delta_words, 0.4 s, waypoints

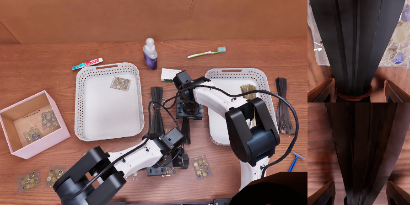R 138 883 350, 1 100 0, 100 -1 -5, 52. L 6 883 157, -1 100 -1, 8 -1 -100, 53. Camera 896, 0 91 42, 100 0 0

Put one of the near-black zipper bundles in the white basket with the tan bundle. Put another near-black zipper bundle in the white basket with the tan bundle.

R left 3 up 13 away 6 tipaway 1 tipleft 1 close 42 L right 5 up 9 away 7 tipaway 1 tipright 1 close 43
